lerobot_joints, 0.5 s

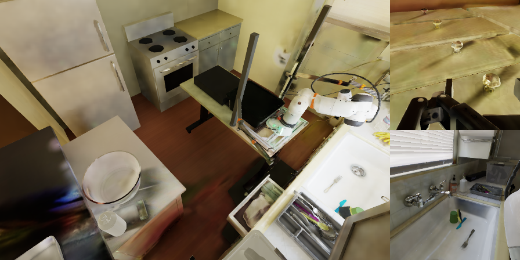R joints 11 72 60 -112 -115 130 137, 227 615 65, 27 35 -90, -3 93 36, 78. Camera 283 -1214 1348, -49 39 -78, 63 78 0
{"j1.pos": 11.3, "j2.pos": 71.8, "j3.pos": 60.2, "j4.pos": -112.4, "j5.pos": -115.0, "j6.pos": 130.4, "j7.pos": 137.4, "grip.pos": 89}

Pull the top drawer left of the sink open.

{"j1.pos": 17.2, "j2.pos": 74.3, "j3.pos": 56.5, "j4.pos": -106.2, "j5.pos": -125.7, "j6.pos": 129.3, "j7.pos": 147.3, "grip.pos": 65}
